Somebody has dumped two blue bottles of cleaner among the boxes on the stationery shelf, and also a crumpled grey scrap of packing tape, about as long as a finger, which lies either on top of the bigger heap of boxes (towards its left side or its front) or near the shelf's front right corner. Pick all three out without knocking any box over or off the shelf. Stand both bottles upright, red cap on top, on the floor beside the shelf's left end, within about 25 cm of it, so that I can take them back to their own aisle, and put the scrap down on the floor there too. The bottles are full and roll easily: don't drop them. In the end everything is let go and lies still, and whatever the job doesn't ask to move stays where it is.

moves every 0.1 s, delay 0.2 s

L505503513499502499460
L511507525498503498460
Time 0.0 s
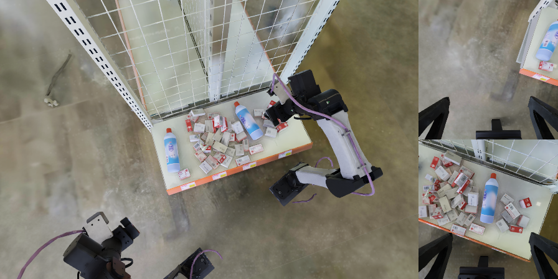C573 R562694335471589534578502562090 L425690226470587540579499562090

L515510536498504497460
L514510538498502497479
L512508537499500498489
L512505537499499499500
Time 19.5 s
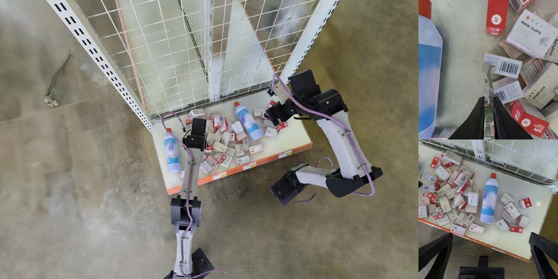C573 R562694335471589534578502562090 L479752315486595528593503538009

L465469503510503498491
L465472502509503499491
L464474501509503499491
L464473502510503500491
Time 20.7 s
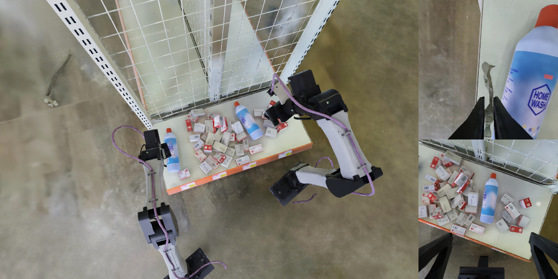C573 R562694335471589534578502562090 L438757304487595529591500541009

L469492504511503502491
L470494505511503503491
L471498506511504503491
L472503506511504503491
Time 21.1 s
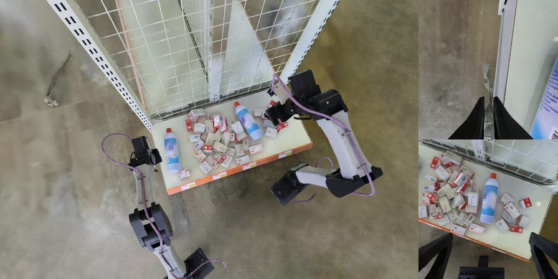C573 R562694335471589534578502562090 L429762300487594530591500541009

L475510506510504503491
L477516506509503502491
L481523507508503502491
L484531506507503502491
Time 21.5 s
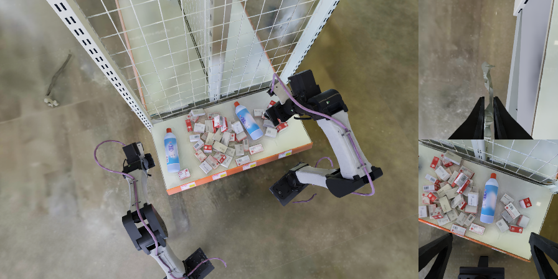C573 R562694335471589534578502562090 L421767297485593534591500541009

L486535505507503502491
L487534505507503502491
L487532507508503502491
L488529509509503503491
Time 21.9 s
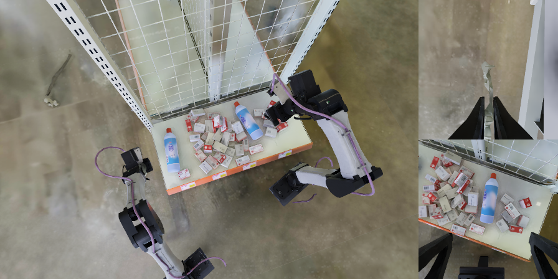C573 R562694335471589534578502562090 L417781294485593534591500541009

L492518511508503502491
L494514512508503502491
L495511513508503502491
L495511512507503502491
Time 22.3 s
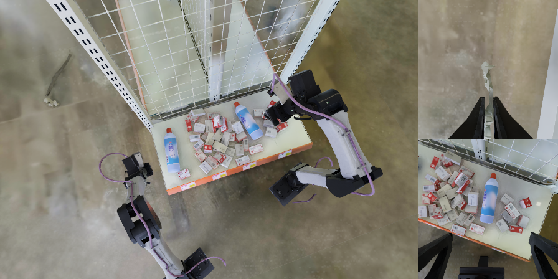C573 R562694335471589534578502562090 L414791293484592536591500540009

L496513509506502501491
L497507508505502501491
L498504509505502501491
L498502510505502501491
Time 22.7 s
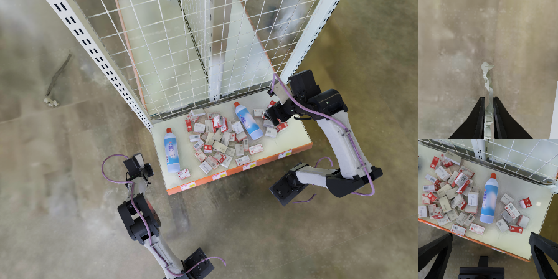C573 R562694335471589534578502562090 L414796293484591538592500540009

L498504510505502501491
L498506509504502501491
L498506509504502501491
L498504509505502501491
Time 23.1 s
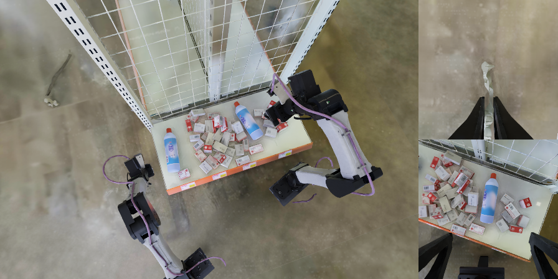C573 R562694335471589534578502562090 L414799293483591538592500540009

L497499510505502501491
L498498510505502501491
L498499508504502500491
L499499508504502500491
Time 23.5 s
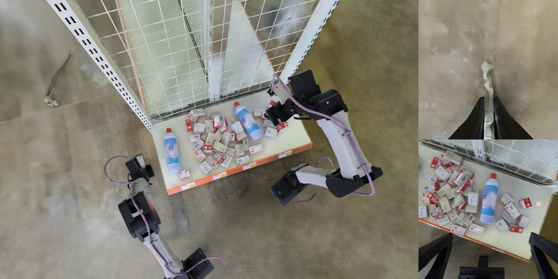C573 R562694335471589534578502562090 L414800293483591539592500540009

L499499508504502500491
L499499508504502500491
L499499508504502500491
L499499508503502500491
L499499507503502500491
L499499507503502500491
L499499507503501500491
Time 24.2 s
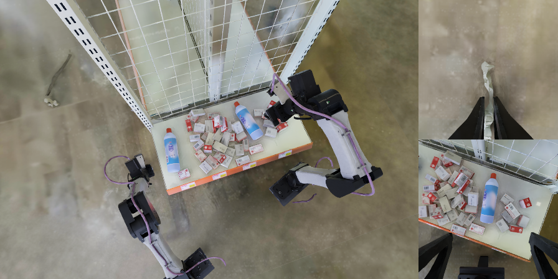C573 R562694335471589534578502562090 L413800293483590540592500539009

L499499507503501500491
L499499507503501500491
L499499506503501500491
L499499506503501500491
L499499506
L500500506
L500499505
L500499505
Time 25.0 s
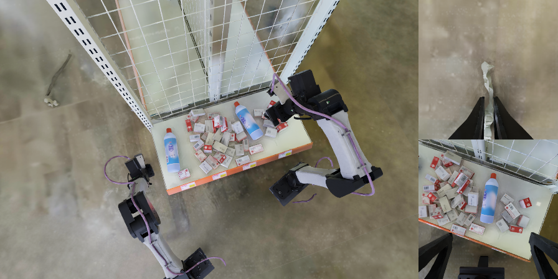C573 R562694335471589534578502562090 L413800294483590540592500539009

L500500505
L500500505
L500499505
L500500505
L500500505
L500500505
R499509504497501500484 L500499505502501500526
R497518508495501500484 L500499505502501500526
R495527511492501500492 L500486504502501499520
R494532513491501501500 L499470505
R494528512492501501500 L499454506501502499500
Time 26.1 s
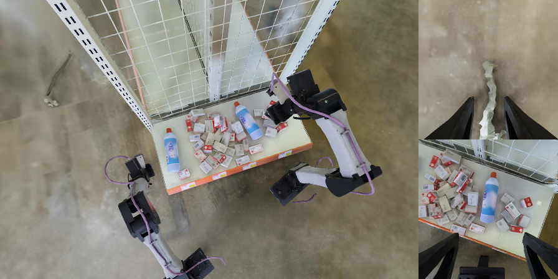C573 R562698336472591531578503562074 L414801293483590540592499539034

R494524511493501502500 L497439507500503499500
R494519509494501502500 L495430510501503500500
R495520508494501502500 L498425514501504500540
R496520507494501502500 L504428512500504500540
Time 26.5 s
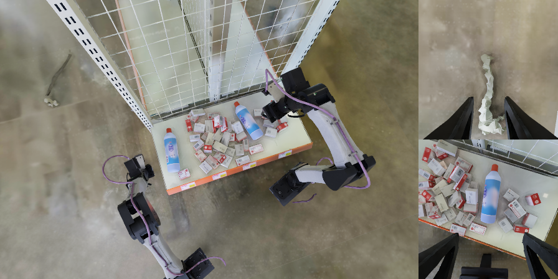C573 R561706339472593524579508560074 L414794293487592537593498538034

R496521507494501502500 L511432509498505499535
R496516505495501502500 L512446506498504499516
R496520506495501502500 L517446507498504499508
R496524507493502502500 L524444508498505499500
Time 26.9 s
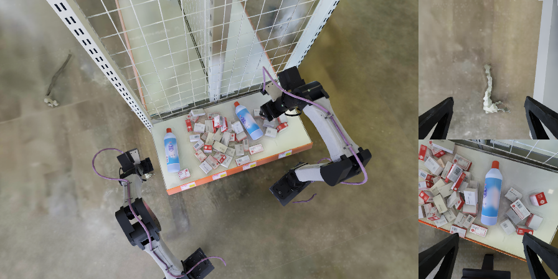C573 R560711341472594520580511559074 L413779295488593536593498537088

R497521505494502501500 L521450509499505499500
R496524506493502501500 L523444511500504500500
R495525506493502502500 L525442511500504500500
R495530507491502502500 L531441510499504500500
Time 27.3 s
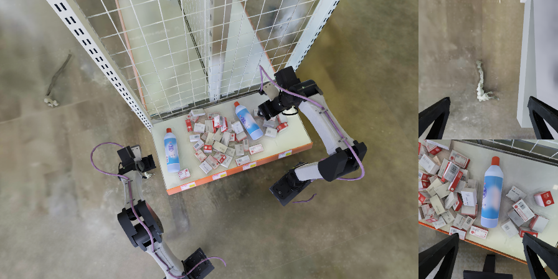C573 R560717343472595516581514558074 L419772296491594532594498533089

R496534507490502502500 L536438510499504500500
R496533507491502502500 L539440509499504500500
R495532506491503503500 L540443507498503500500
R495532505491503503500 L541449505497503500500
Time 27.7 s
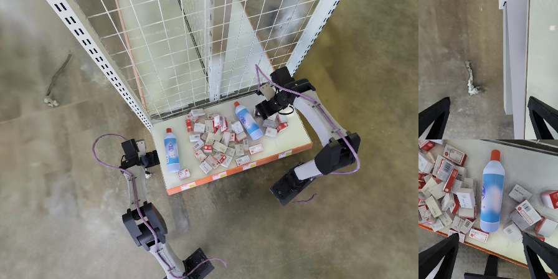C573 R559727346472596508582519555074 L429760300495596529596497526089

R495533504491503503500 L543453504497503500500
R495531503491502503500 L543460502496502501500
R495528501492502503500 L539467501496502501500
R496523500493502502500 L533473500497501501500
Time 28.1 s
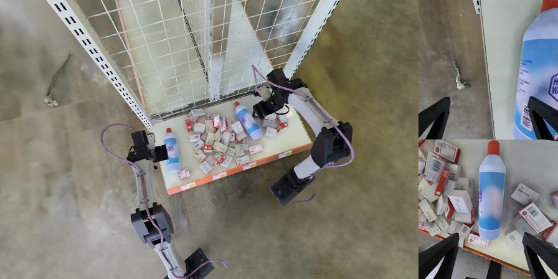C573 R558736348471596502582524552074 L440753303497597526598497522089

R497516498494502502500 L520480498
R497514498495502502500 L516487497497499500500
R498513497494502502500 L514488498
R498514496494502501500 L515489501498500501500
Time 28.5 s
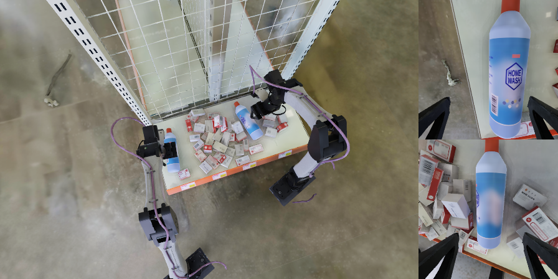C573 R557741349470595499582527550074 L448748304498597523598497520089

R499514495494502501500 L517493501
R499513495494501501500 L517495500
R499512494494501501500 L515495499497500501500
R499513495494501501500 L513494500
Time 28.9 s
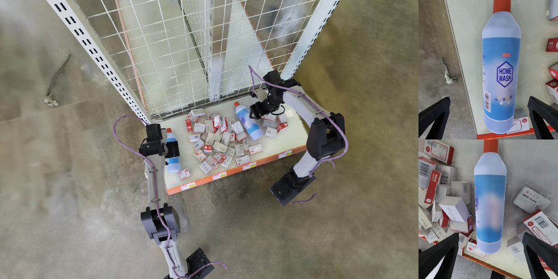C573 R556743349469595498583528549074 L452748305498598522598498519089

R499512495494501501500 L513494500498500501500
R500510495495501501500 L510494499
R500508494495501501500 L508494498
R500507494496501501500 L505494499
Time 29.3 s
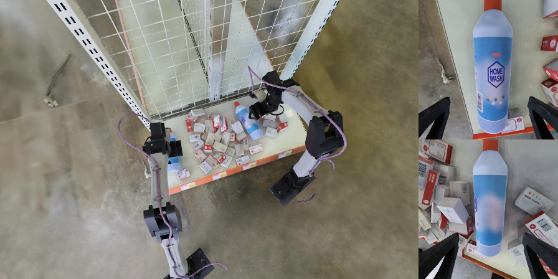C573 R556745350469595496583529549074 L454748305498598520598498518089

R500506493496501500500 L504494499
R501506493495501500500 L504493500
R500505493496501500500 L505493500
R500505493496501500500 L504493500
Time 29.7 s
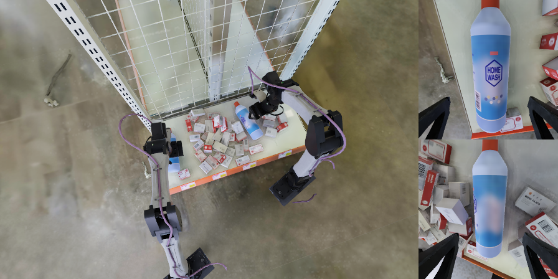C573 R556745350469595496583529548074 L455748305498598520598498518089

R500505494496501500500 L504494499
R501505494496501500500 L505494499
R501505494496501500500 L505494499
R500505493496501500500 L505494499
R500505493496501500500 L505494499
R500505493496501500500 L505494499
R501505494496501500500 L504494499
R501505493496501500500 L502494500
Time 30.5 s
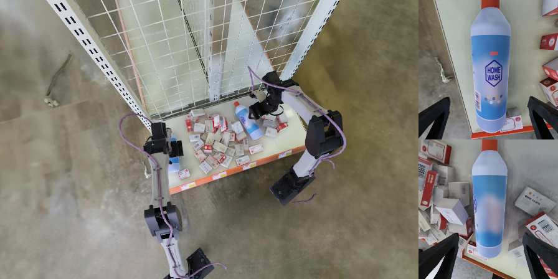C573 R556745350469595497583529548074 L455748305498598520598499518089

R500505494496500500500 L500494500
R500504494496500500500 L499494501
R500504495496500500500 L499494501
R500504495496500501500 L499494501
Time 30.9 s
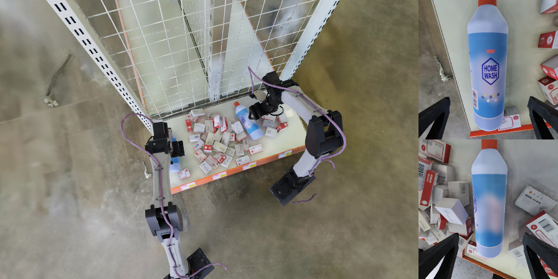C573 R556745349469595496583529547074 L456748304498598519598499518089

R500504495496500501500 L499495501
R500503495497500500500 L500495501
R501503495497500500500 L500496501
R501503495497500500500 L499496501
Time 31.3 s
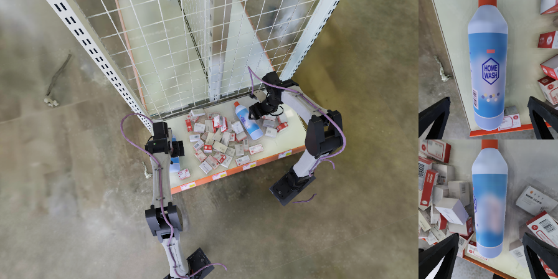C573 R556746349468595496583530547074 L456747304498598519598499518089

R501503495497500500500 L499496501
R501503495497500500500 L500495501
R501503495497500500500 L499495501
R499515493497501500500 L499507503495500499500
R497527491497501500500 L499518504490499498500
R493535492 L499530504490499498500
R490532498 L500538493489500498500
R488522503503500501500 L501529486491500498500
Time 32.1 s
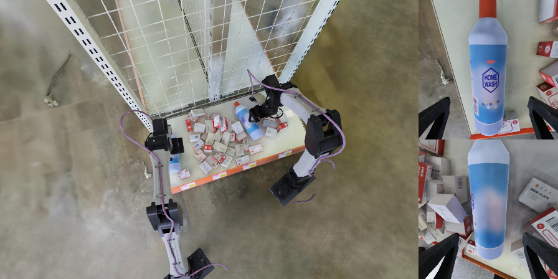C573 R557753345469595491584531545074 L455750310498598518598499519089

R488517505504500502500 L501520492495500499500
R489514505504500502500 L500517497
R491514504 L499516501
R491513503 L499517500
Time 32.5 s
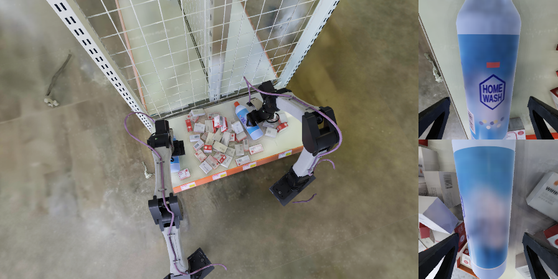C573 R555760345469595492584531545074 L456758306499600510598499519089

R492510503 L499516500
R492509503 L499515500
R493508502 L499514501
R493509501 L499515500
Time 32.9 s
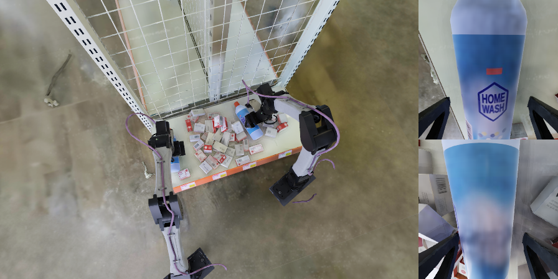C573 R553763345469595493584531545074 L456761306499600509598499519089

R493509500 L500516499
R494506500 L500513499
R495503501 L499510499
R496501501 L500508499
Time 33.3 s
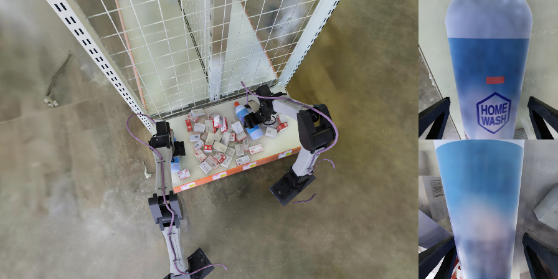C573 R553765345468595493584531545074 L455763307499600510598499519089

R496501501 L500507499
R496501500 L500507498
R496501500 L500507498
R497501500 L500507498
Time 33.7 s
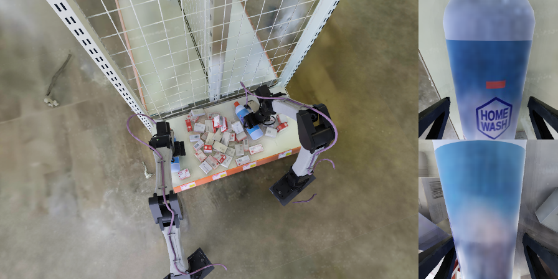C573 R552765345468595494584531545074 L455763307499599510598499519089

R497501500 L500507498
R497501500 L500507498
R497501500 L500507498
R497501500 L500507498
R497501500 L500506498
R498501500 L500507498
L500507498
L500507498
L500507498
L500506498
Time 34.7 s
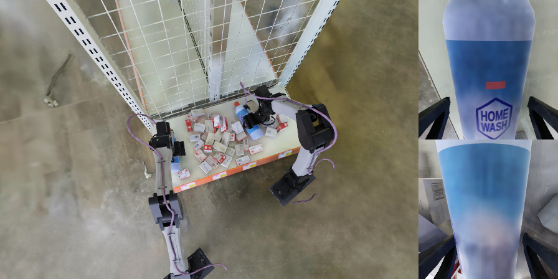C573 R552766345468595494583531546074 L455763307499599510598499519089

L500506498
L500505498
L499503498
L499502499
L500501499
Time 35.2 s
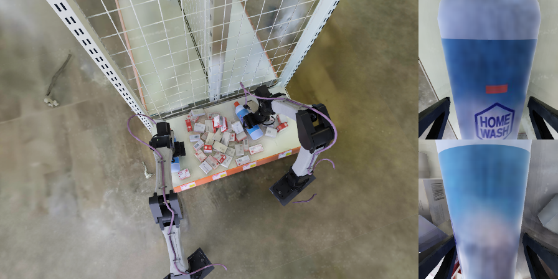C573 R552766345468595494583531546074 L456765306499600509598499519089

hold
hold
R500500499500500500460 L499501500500500500460
R500500499500500500460 L499501499500500500460
R501500500500500499460 L500501499500500500460
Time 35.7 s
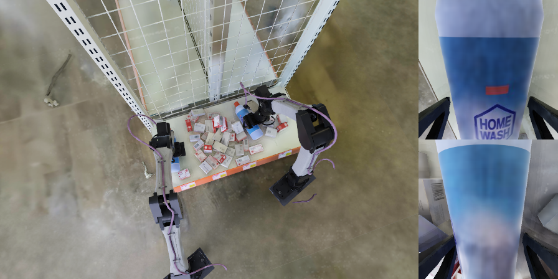C573 R551765345467594493583532546059 L456765306499600509598499519070

R502501500500500498460 L499501499500500500460
R502501500500500499460 L499501499500500500460
L499501499500500500460
R502495500 L499494499
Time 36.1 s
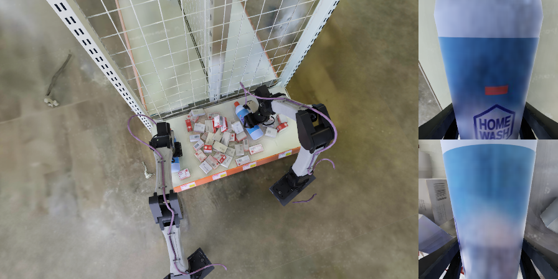C573 R551766345467594493583532546058 L456765306499600509598499519058

R502489500 L499488499
R502489500 L499489499
R502489500 L499489501
R501489500 L499489501
R502489500 L499489501
R501490501 L499489501
R501490502 L499489501
R501491502 L499489501
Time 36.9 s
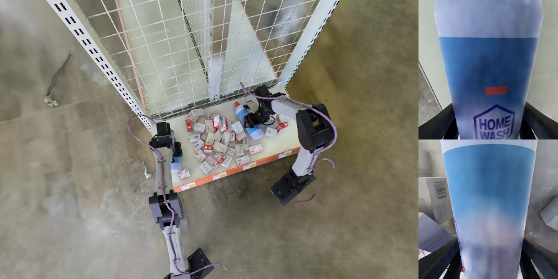C573 R551765345468594492583532545058 L456765306499600509598499519058

R500491502 L499489501
R500491502 L499490502
R500491503 L499491504
R500491503 L498491505503500501490
